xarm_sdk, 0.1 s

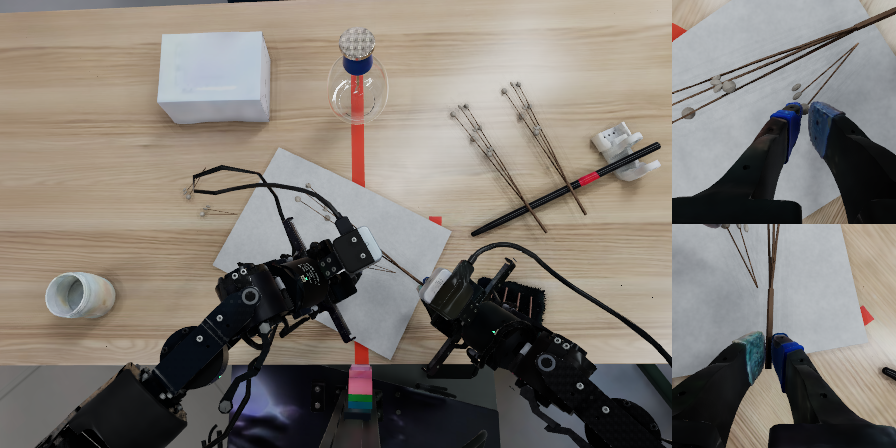R 190 -88 65, 49 53 -70, 77 -63 6, 3. L 218 6 68, 27 -51 -82, -89 -46 0, 6. Camera 146 -4 701, 20 5 -98, -1 -100 -6
right.set_servo_cartesian([190.2, -88.4, 65.4, 174.8, -45.5, 54.5])
right.set_gripper_position(30)
left.set_servo_cartesian([218.0, 5.5, 68.0, 179.9, -35.4, -62.6])
left.set_gripper_position(58)

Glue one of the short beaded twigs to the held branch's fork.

right.set_servo_cartesian([186.4, -84.3, 66.6, 161.7, -44.6, 63.8])
right.set_gripper_position(0)
left.set_servo_cartesian([218.1, 5.6, 68.0, 180.0, -35.4, -62.6])
left.set_gripper_position(0)
